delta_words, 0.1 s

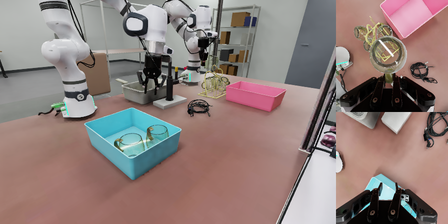R -80 243 782, -10 99 -5, 99 10 -13, 44. L 247 180 1246, 8 100 3, 14 2 -99, 17. Camera 429, 0 40 91, 100 -1 0

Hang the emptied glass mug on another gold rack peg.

R right 4 down 24 near 41 tipaway 2 ccw 2 tipleft 6 open 1 L right 38 down 34 near 9 tipaway 1 ccw 6 tipright 6 close 17
